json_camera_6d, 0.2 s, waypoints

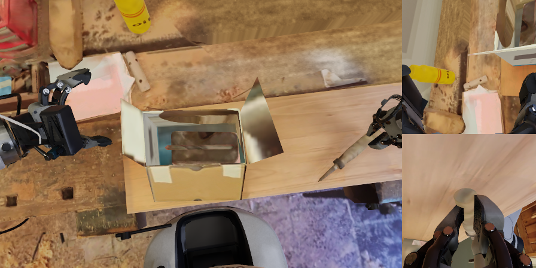R 421 7 761, -15 30 94, 58 80 -17, 12. L -181 -51 563, 78 -37 50, 17 90 41, 119. Camera 801, 0 -20 -98
{"right": {"position": [0.421, 0.007, 0.761], "rotation": [0.805, -0.519, 0.289, 0.576, 0.801, -0.166], "gripper": 0.012}, "left": {"position": [-0.181, -0.051, 0.563], "rotation": [0.600, 0.240, -0.763, 0.166, 0.896, 0.412], "gripper": 0.119}}

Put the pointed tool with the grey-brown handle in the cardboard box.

{"right": {"position": [0.411, -0.005, 0.707], "rotation": [0.798, -0.529, 0.289, 0.584, 0.796, -0.157], "gripper": 0.000}, "left": {"position": [-0.181, -0.050, 0.563], "rotation": [0.598, 0.241, -0.764, 0.165, 0.896, 0.412], "gripper": 0.120}}
